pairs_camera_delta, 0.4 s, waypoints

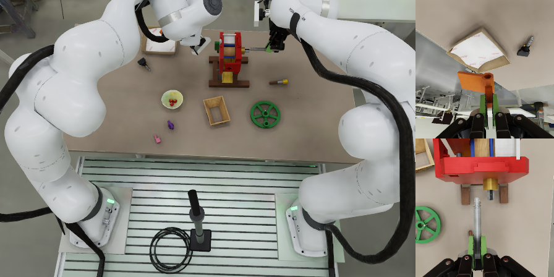R 220 -323 1096, -25 36 90, 3 -92 38, 10. L -150 -402 1136, -48 -9 87, -56 80 -22, 12. Camera 1076, 1 -38 -92

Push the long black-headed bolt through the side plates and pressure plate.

R: position x=-25 y=+29 z=-9 rotation rx=+0.0 ry=-1.5 rz=-1.1 grip=-10 | L: position x=+23 y=+5 z=-39 rotation rx=+0.7 ry=-6.7 rz=+15.5 grip=-12
